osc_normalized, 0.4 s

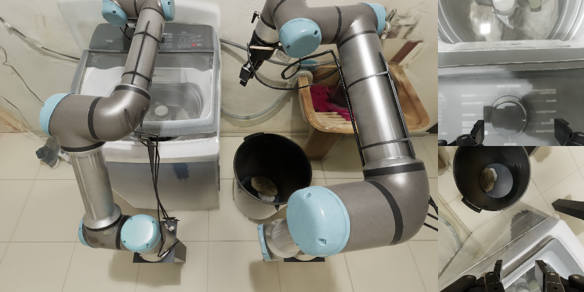R 449 -52 1128, 5 21 -98, -82 56 8, 44. L 804 352 1056, 34 -1 -94, 3 100 0, 87. Camera -125 49 1681, 49 -1 -87, 0 -100 1

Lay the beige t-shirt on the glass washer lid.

[0.000, 0.000, 0.000, 0.000, 0.000, 0.000, -0.01, -0.234, 0.313, 0.238, 0.000, -0.088, 0.003, -1.00]
